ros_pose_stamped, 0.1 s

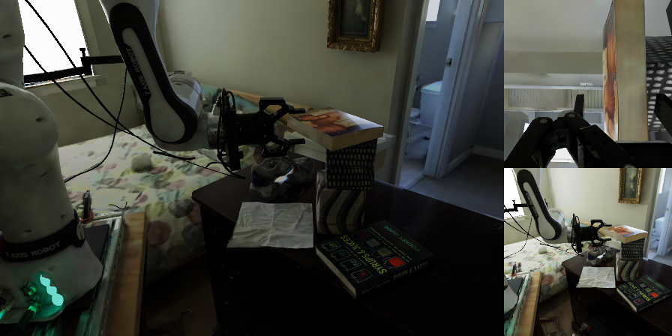R 543 110 282, 96 -27 1, 1 -2 -100, 71. Camera 267 -551 525, 20 88 -44, 97 -25 -6
pose: {position: {x: 0.5431, y: 0.1101, z: 0.2817}, orientation: {x: -0.429, y: 0.556, z: -0.571, w: 0.424}}
gripper: {position: 0.0706}

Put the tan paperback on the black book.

pose: {position: {x: 0.5691, y: 0.1077, z: 0.2720}, orientation: {x: -0.429, y: 0.561, z: -0.563, w: 0.429}}
gripper: {position: 0.0702}
